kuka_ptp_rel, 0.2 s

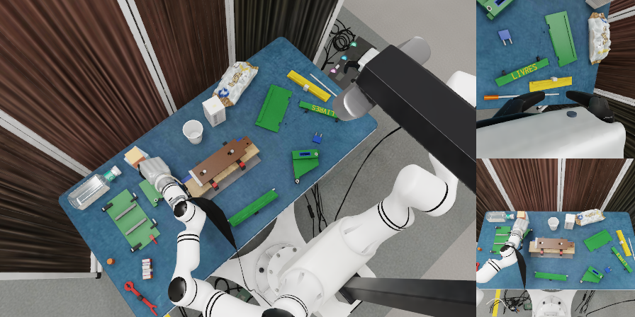R joints 27 -50 -21 -86 -76 93 17, 377 -464 278, 44 28 -86, 86 16 49, 28, tips -10 75 129, -8 126 135, -15 88 81, -33 87 76, -52 92 73. L joints -50 -107 -64 -60 0 36 -227, 569 216 65, -2 14 -99, 99 -13 -4, 97, tips -8 42 138, -9 154 146, 6 89 89, 23 90 84, 42 97 82. Camera 139 207 1201, 26 -21 -94, -64 -77 0

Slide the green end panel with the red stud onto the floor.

R: GRIP(32.5)
L: PTP_REL {A1 0.36, A2 -2.26, A3 -1.12, A4 1.17, A5 5.23, A6 1.02, A7 -2.38}
L: GRIP(103.0)
